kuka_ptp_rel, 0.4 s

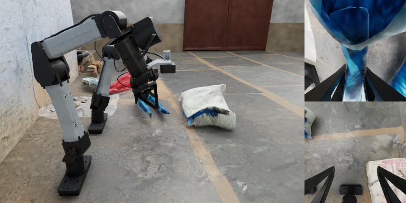R joints -13 78 100 -85 -6 -11, 279 -258 317, 45 0 -89, 0 -100 -1, 98. L joints 44 112 76 -66 -4 -62, 210 431 44, -19 -9 -98, 95 25 -21, 37. Camera 256 -922 554, 2 94 -35, 100 -3 0

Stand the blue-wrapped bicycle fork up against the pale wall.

L: PTP_REL {A1 0.01, A2 0.65, A3 2.39, A4 -3.23, A5 -1.13, A6 -0.02}
L: GRIP(0.0)
